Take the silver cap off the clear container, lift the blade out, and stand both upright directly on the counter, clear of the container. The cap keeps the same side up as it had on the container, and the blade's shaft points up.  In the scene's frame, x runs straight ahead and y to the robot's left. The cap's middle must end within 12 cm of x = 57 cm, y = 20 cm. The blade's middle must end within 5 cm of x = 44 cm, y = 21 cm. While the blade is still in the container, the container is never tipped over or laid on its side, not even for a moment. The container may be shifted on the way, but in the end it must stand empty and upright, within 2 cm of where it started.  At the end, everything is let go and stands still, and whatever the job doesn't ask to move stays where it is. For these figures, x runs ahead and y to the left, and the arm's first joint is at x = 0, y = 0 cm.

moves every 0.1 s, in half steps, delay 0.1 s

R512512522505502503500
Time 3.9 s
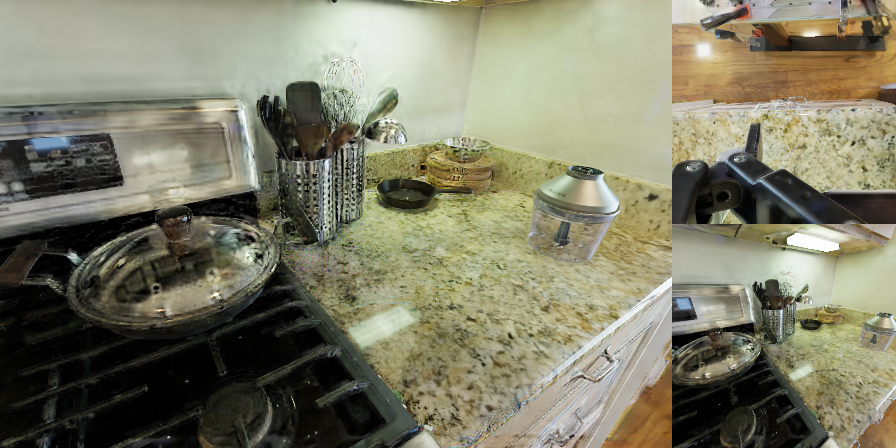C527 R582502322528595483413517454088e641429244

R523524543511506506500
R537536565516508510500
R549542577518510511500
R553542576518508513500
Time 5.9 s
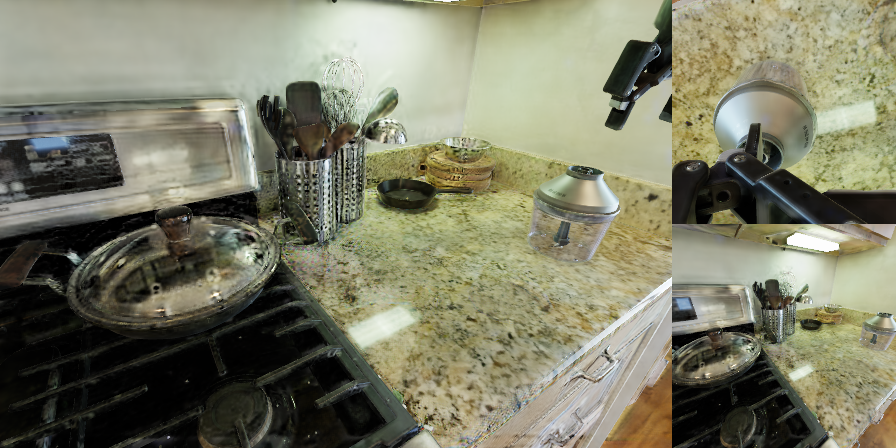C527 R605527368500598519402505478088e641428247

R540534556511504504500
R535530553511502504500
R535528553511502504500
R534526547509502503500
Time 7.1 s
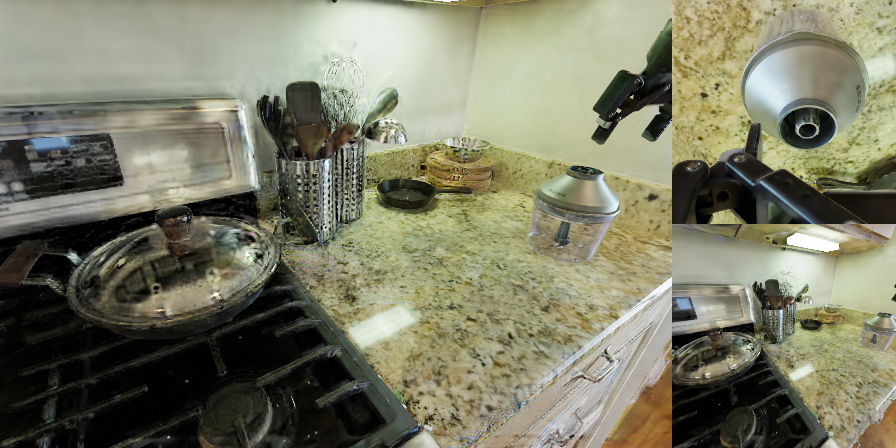C527 R613535382496595529401500484088e639427257

R515510518
R512508512
R510504511
R510504509
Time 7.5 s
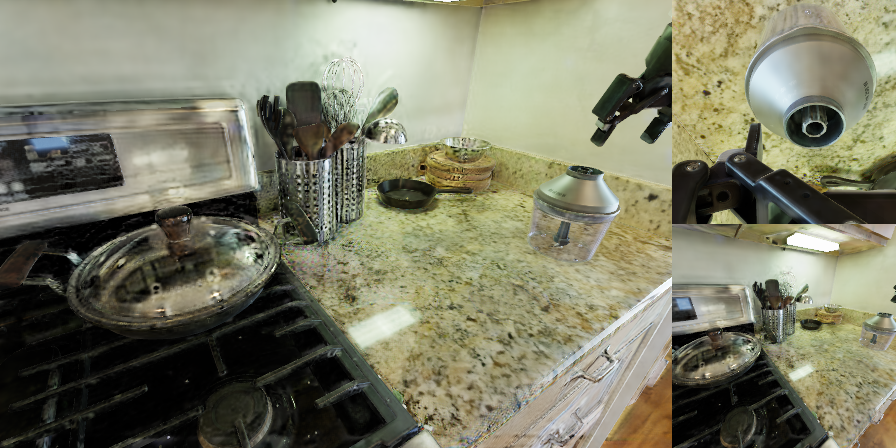C527 R614536383496595530401500485088e639426258

R510502509
R507502507
R505502505
R501502504
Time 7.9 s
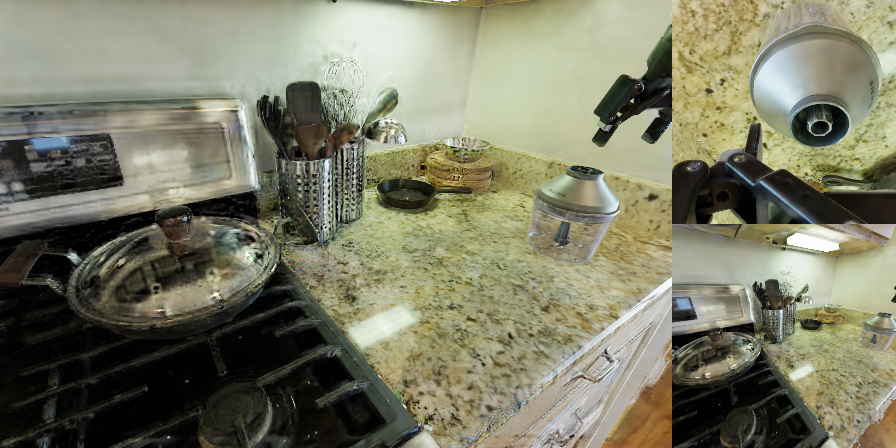C527 R615536384496595530401501484088e639426258

hold
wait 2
R498496502
hold
hold
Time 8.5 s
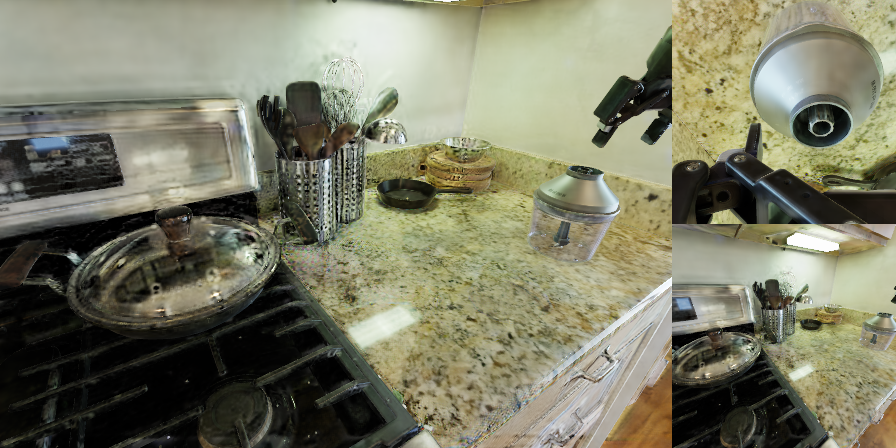C527 R615536384495595531401500484088e639426259

hold
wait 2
R494514515
R491526534
R488540549
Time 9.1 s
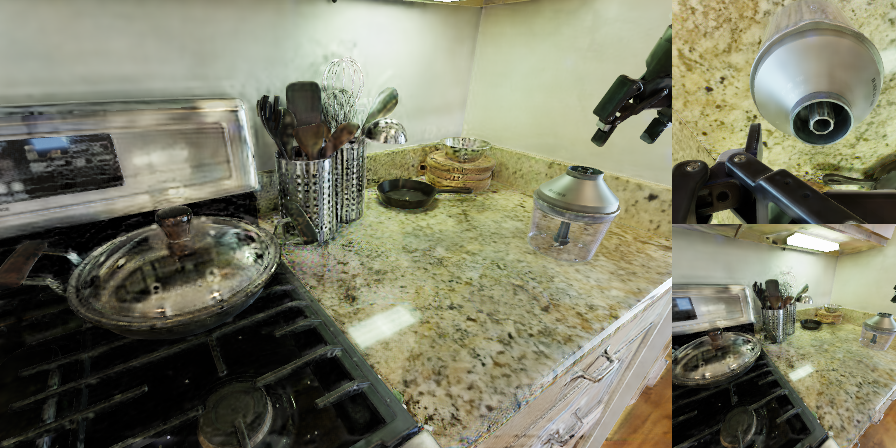C527 R615537385495595531401500484088e638426261

R484548553
R484548551
R484546541
R487538531
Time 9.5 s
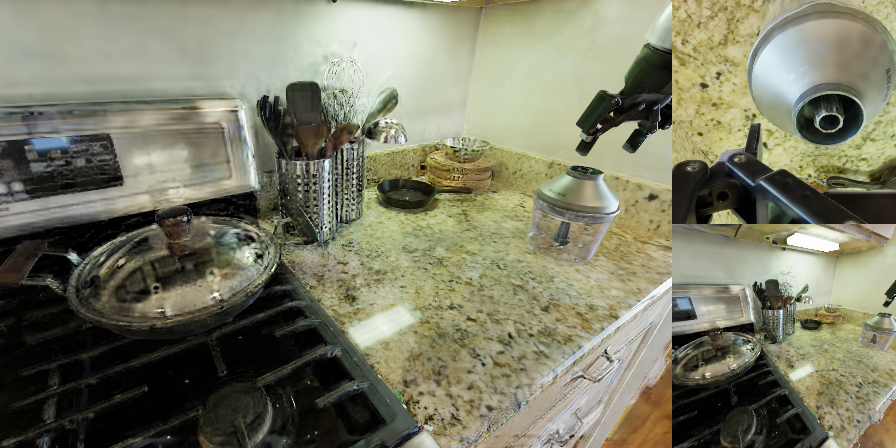C527 R614543391496595530401501484088e635426270

R487532522
R488524516
R490516512
R491514508
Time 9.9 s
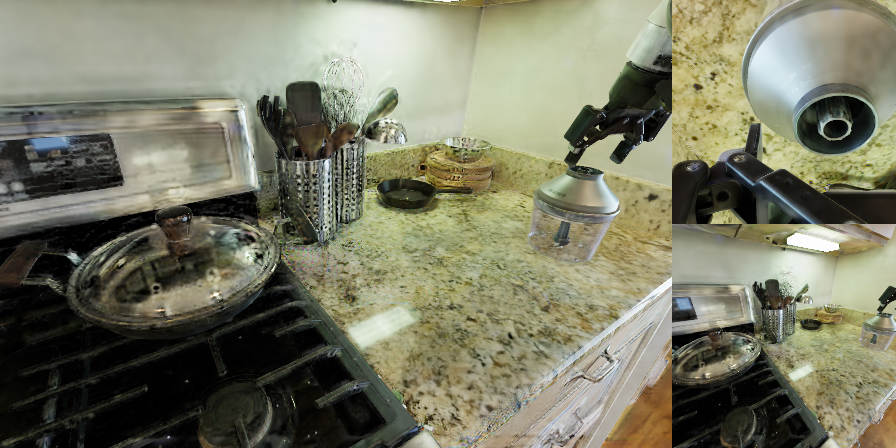C527 R614548394496595530401501484088e633427277

R493514505
R492516503
R492514501
R492510501
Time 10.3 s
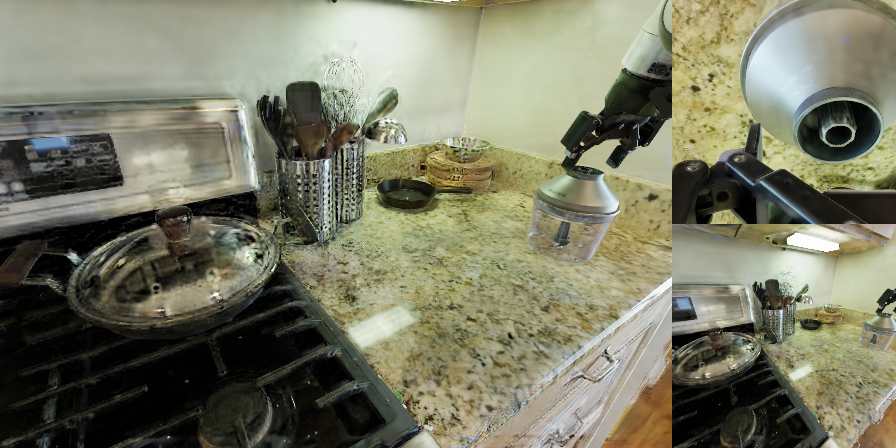C527 R613550394496595530401501484088e633427278

R492504499
R492500499
R492498499
R494498499
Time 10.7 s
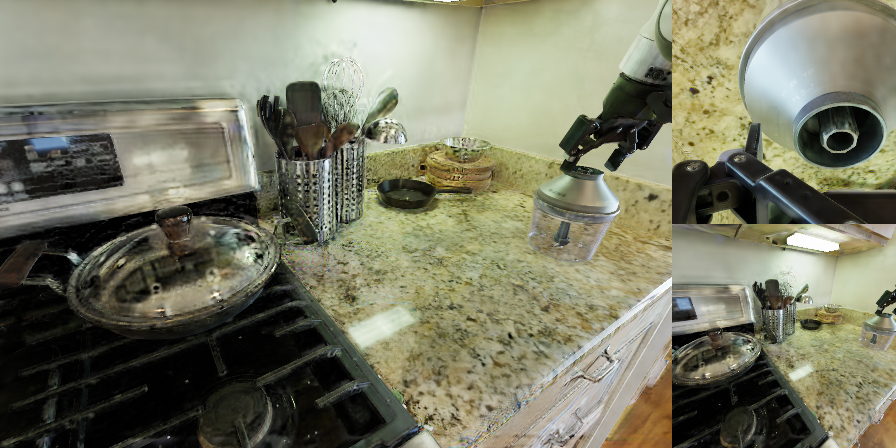C527 R613551395496595530401501484088e632427279

R494498499
hold
hold
hold
